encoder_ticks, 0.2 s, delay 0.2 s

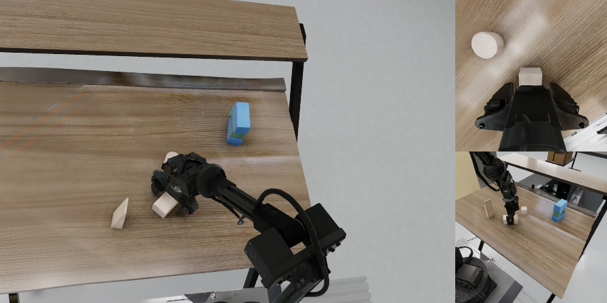R joints 22 10 35 -1 44 67, 253 100 26, 1 -1 -100, -72 -70 0, 52. Camera -2 249 797, 40 -31 -86, -13 -95 28
2298,2162,2441,2040,2551,2809,52

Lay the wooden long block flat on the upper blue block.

2295,2171,2444,2040,2539,2812,52
